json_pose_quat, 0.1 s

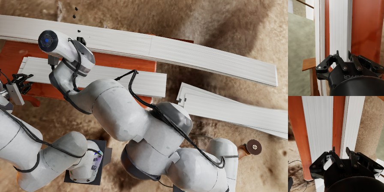R 507 322 224, 40 7 -91, 91 -4 40, 48. L 413 709 45, 75 -30 -58, -60 3 -80, 39. Camera 90 -23 948, 28 2 -96, 8 -100 0
{"right": {"position": [0.507, 0.322, 0.224], "rotation": [0.120, 0.701, 0.681, 0.172], "gripper": 0.048}, "left": {"position": [0.413, 0.709, 0.045], "rotation": [0.218, -0.568, 0.685, -0.401], "gripper": 0.039}}

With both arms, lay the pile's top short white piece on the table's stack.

{"right": {"position": [0.500, 0.317, 0.227], "rotation": [0.113, 0.700, 0.685, 0.167]}, "left": {"position": [0.386, 0.711, 0.059], "rotation": [0.212, -0.572, 0.686, -0.397], "gripper": 0.049}}
